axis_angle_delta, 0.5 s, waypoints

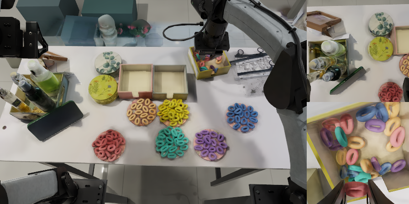R 440 -101 78, 7 -3 -100, -1 -100 3, 25. L 273 352 325, 49 -1 -87, -1 -100 0, 98. Camera -23 52 679, 43 4 -90, 3 -100 -2

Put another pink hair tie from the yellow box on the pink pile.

right position: -0.1 1.1 3.1; rotation: 0.54 -0.51 0.67 5.3; gripper: 2.1
left position: 0.0 0.0 0.0
